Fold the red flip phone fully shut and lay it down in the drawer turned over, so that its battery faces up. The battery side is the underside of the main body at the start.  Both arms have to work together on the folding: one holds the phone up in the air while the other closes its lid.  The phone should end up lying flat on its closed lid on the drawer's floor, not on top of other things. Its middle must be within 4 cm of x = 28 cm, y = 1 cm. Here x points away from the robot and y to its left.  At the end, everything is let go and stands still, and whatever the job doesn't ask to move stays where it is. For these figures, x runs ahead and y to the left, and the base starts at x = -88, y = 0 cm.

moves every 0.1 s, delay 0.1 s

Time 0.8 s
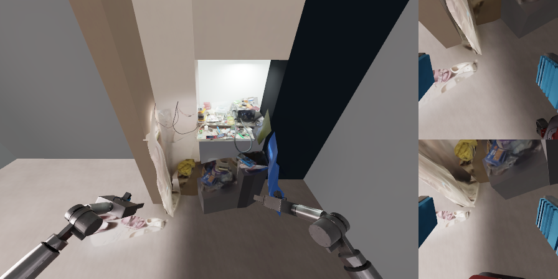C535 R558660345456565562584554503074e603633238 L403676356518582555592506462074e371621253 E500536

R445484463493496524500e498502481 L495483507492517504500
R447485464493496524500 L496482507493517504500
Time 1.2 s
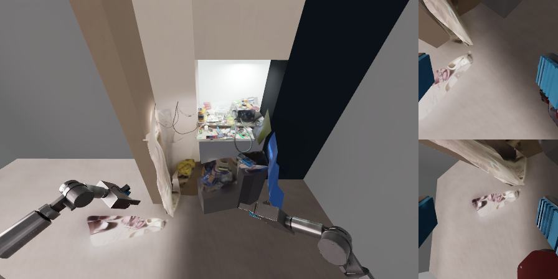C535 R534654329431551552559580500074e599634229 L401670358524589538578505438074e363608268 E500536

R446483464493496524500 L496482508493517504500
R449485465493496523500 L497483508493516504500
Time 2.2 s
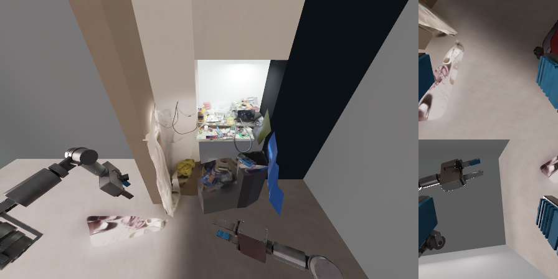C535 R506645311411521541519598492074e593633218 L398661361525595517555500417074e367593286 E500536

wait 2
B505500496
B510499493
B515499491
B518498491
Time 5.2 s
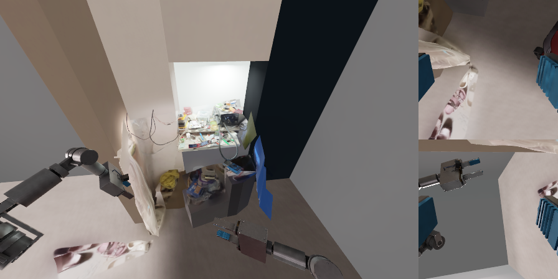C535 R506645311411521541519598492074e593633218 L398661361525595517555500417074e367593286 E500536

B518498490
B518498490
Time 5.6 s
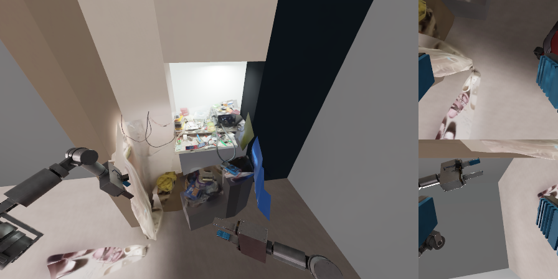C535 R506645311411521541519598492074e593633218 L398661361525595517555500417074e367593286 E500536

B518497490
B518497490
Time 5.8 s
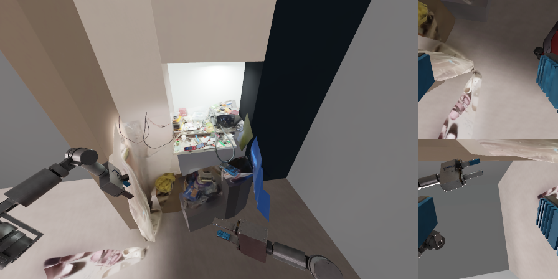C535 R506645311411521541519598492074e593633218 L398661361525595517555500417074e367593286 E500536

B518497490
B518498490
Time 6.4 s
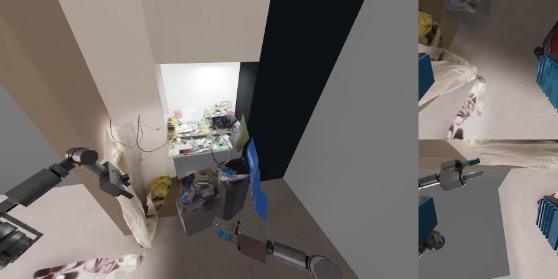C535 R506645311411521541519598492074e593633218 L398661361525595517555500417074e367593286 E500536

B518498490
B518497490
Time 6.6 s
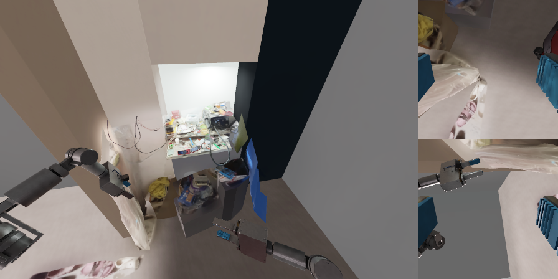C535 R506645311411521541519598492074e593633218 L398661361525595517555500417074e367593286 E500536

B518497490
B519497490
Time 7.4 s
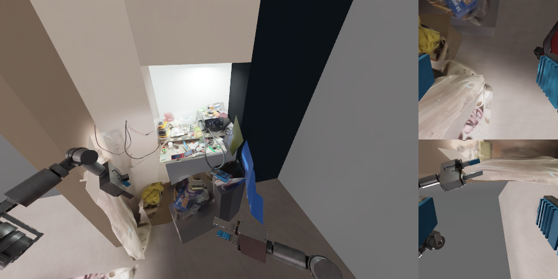C535 R506645311411521541519598492074e593633218 L398661361525595517555500417074e367593286 E500536

B519498490
B518497490
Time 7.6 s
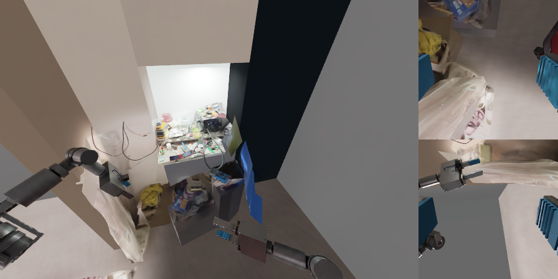C535 R506645311411521541519598492074e593633218 L398661361525595517555500417074e367593286 E500536

B518497490
B518497490
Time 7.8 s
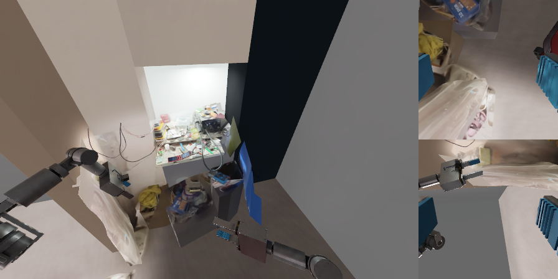C535 R506645311411521541519598492074e593633218 L398661361525595517555500417074e367593286 E500536

B518498491
B519498491
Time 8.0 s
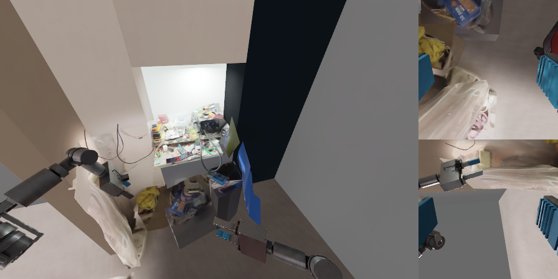C535 R506645311411521541519598492074e593633218 L398661361525595517555500417074e367593286 E500536

B519498490
B519498490
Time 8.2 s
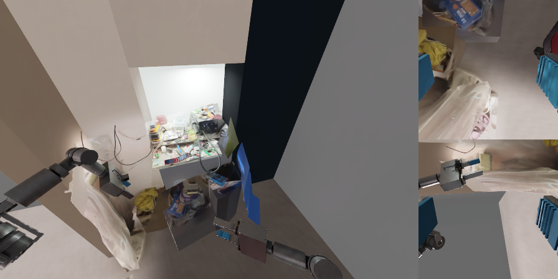C535 R506645311411521541519598492074e593633218 L398661361525595517555500417074e367593286 E500536

B518498490
B518498490
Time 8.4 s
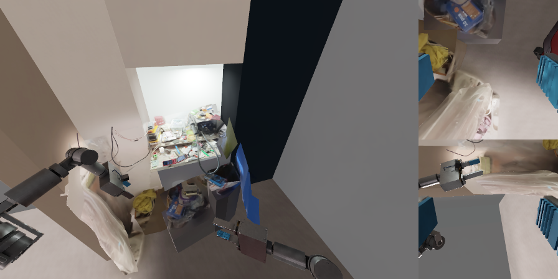C535 R506645311411521541519598492074e593633218 L398661361525595517555500417074e367593286 E500536

B518498490
B518498490
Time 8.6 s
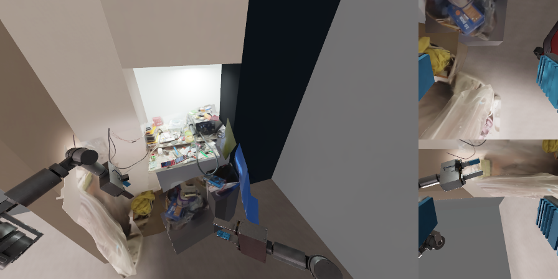C535 R506645311411521541519598492074e593633218 L398661361525595517555500417074e367593286 E500536

B518497490
B518497490
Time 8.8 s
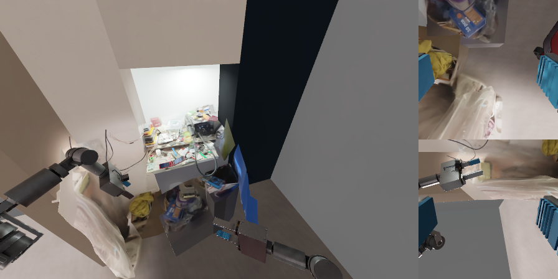C535 R506645311411521541519598492074e593633218 L398661361525595517555500417074e367593286 E500536

B519497490
B519498490
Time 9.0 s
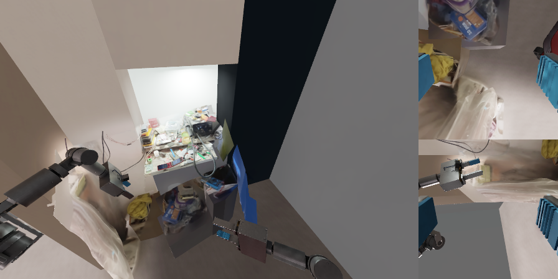C535 R506645311411521541519598492074e593633218 L398661361525595517555500417074e367593286 E500536

B519498490
B519498490
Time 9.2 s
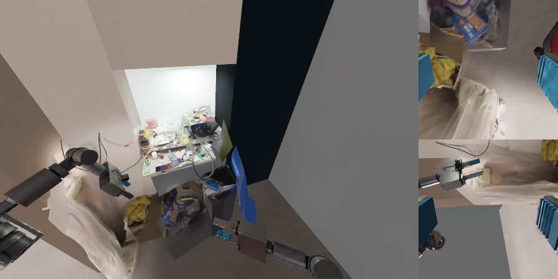C535 R506645311411521541519598492074e593633218 L398661361525595517555500417074e367593286 E500536

B518498490
B518498490
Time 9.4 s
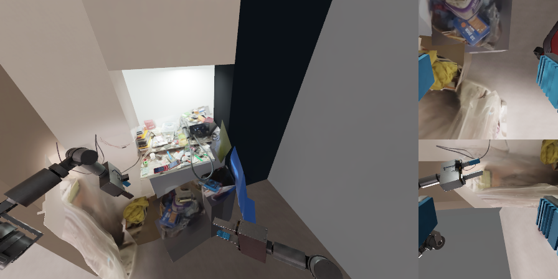C535 R506645311411521541519598492074e593633218 L398661361525595517555500417074e367593286 E500536

B518498490
B518498490
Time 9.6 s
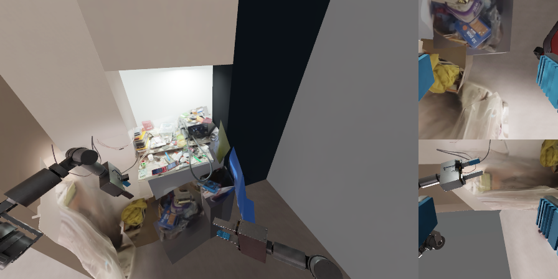C535 R506645311411521541519598492074e593633218 L398661361525595517555500417074e367593286 E500536

B518498490
B518498490
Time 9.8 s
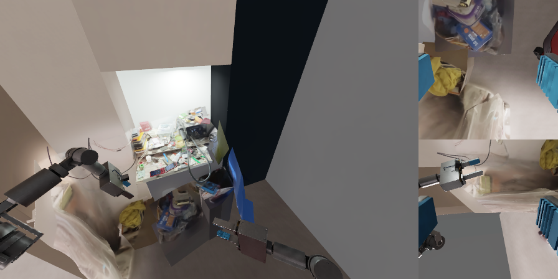C535 R506645311411521541519598492074e593633218 L398661361525595517555500417074e367593286 E500536

B518498490
B519498490
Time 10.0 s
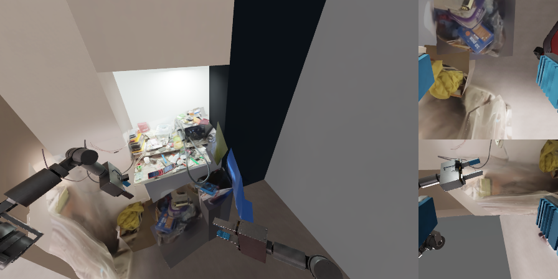C535 R506645311411521541519598492074e593633218 L398661361525595517555500417074e367593286 E500536

B519497490
B519497490
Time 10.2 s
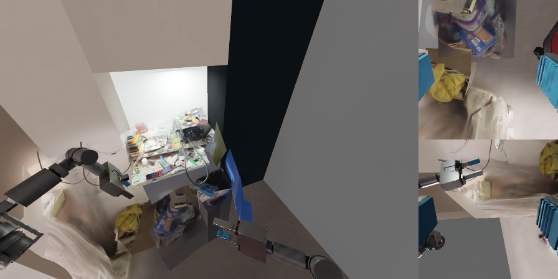C535 R506645311411521541519598492074e593633218 L398661361525595517555500417074e367593286 E500536

B519497490
B518498490
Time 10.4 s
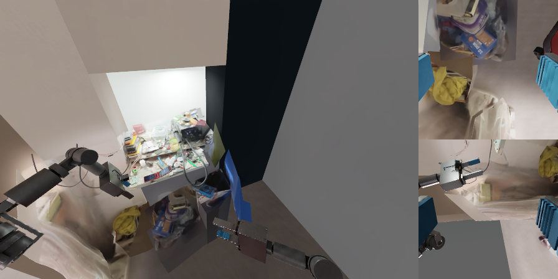C535 R506645311411521541519598492074e593633218 L398661361525595517555500417074e367593286 E500536

B518498490
B518498491
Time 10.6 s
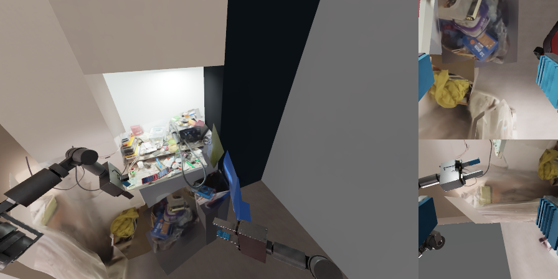C535 R506645311411521541519598492074e593633218 L398661361525595517555500417074e367593286 E500536

B518498490
B518498490
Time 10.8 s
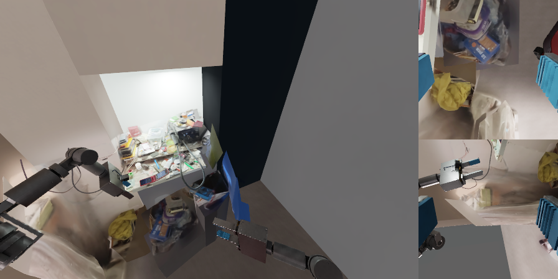C535 R506645311411521541519598492074e593633218 L398661361525595517555500417074e367593286 E500536

B518498490
B519498490
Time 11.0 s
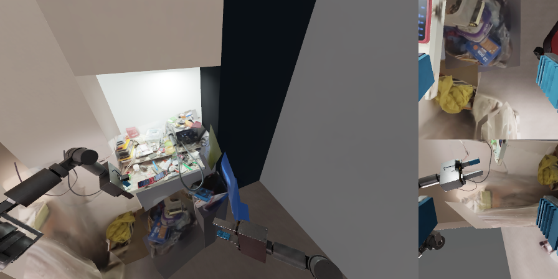C535 R506645311411521541519598492074e593633218 L398661361525595517555500417074e367593286 E500536

B519498490
B519498490
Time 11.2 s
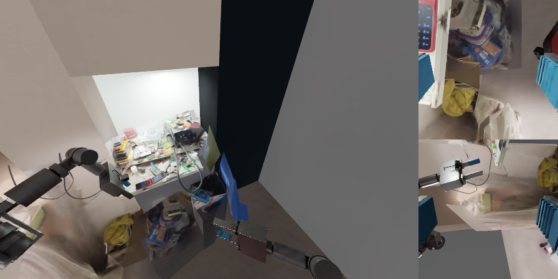C535 R506645311411521541519598492074e593633218 L398661361525595517555500417074e367593286 E500536

B518498490
B518498490
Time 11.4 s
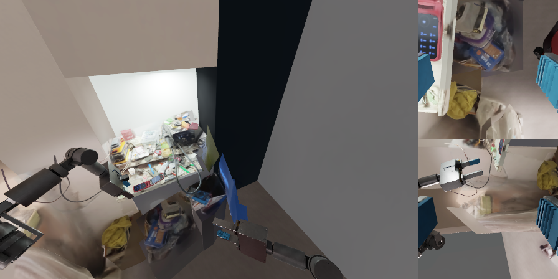C535 R506645311411521541519598492074e593633218 L398661361525595517555500417074e367593286 E500536

B518498490
B518498490
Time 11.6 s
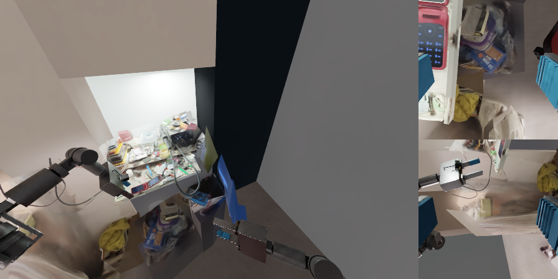C535 R506645311411521541519598492074e593633218 L398661361525595517555500417074e367593286 E500536

B519498490
B519498490
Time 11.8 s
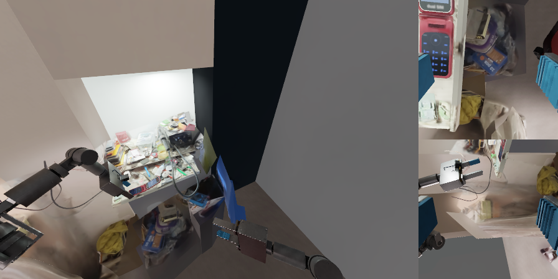C535 R506645311411521541519598492074e593633218 L398661361525595517555500417074e367593286 E500536

B519498491
B518498491
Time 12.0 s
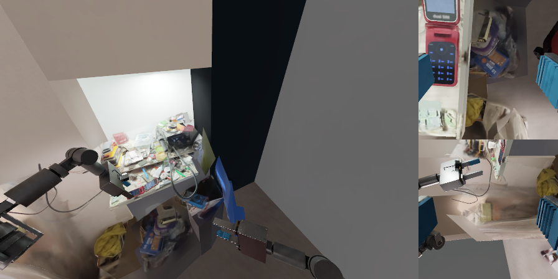C535 R506645311411521541519598492074e593633218 L398661361525595517555500417074e367593286 E500536

B518498490
B518498490
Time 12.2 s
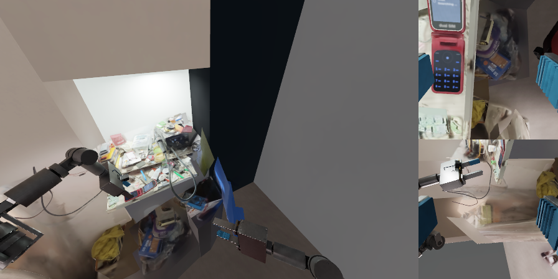C535 R506645311411521541519598492074e593633218 L398661361525595517555500417074e367593286 E500536

B518498490
B519498490
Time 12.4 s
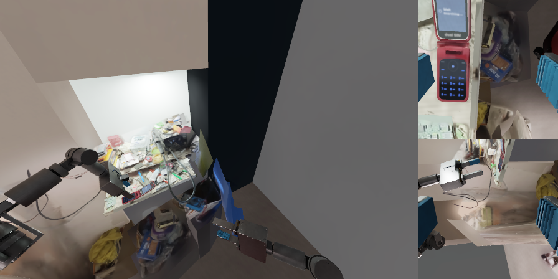C535 R506645311411521541519598492074e593633218 L398661361525595517555500417074e367593286 E500536

B519497490
B519497490
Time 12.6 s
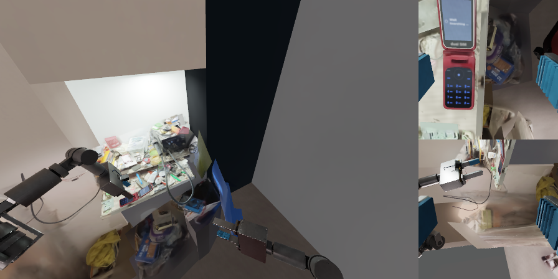C535 R506645311411521541519598492074e593633218 L398661361525595517555500417074e367593286 E500536

B518498490
B518498490
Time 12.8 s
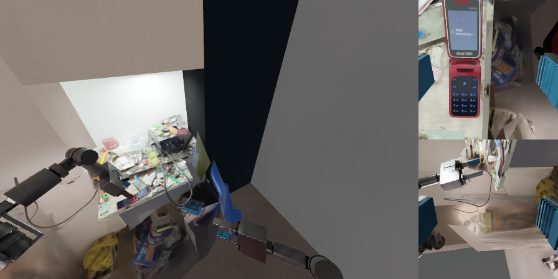C535 R506645311411521541519598492074e593633218 L398661361525595517555500417074e367593286 E500536

B518498490
B518498490
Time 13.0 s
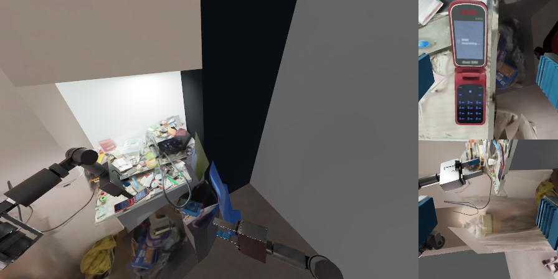C535 R506645311411521541519598492074e593633218 L398661361525595517555500417074e367593286 E500536

B519498490
B519498490
